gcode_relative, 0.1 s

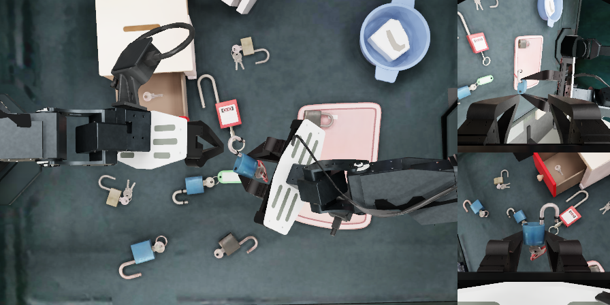R -40 -12 161, 7 56 -82, 90 -39 -19, 29. L -7 48 245, -5 -71 -70, 0 -70 71, 38. Camera -2 16 869, -2 0 -100, -1 -100 0

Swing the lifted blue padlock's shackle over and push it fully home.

T1 G91 G1 X0.9 Y-1.2 Z4.2 A1.5 B-2.8 C3.4 S0.0
T2 G91 G1 X0.0 Y0.0 Z0.0 A0.0 B0.0 C0.0 S38.5
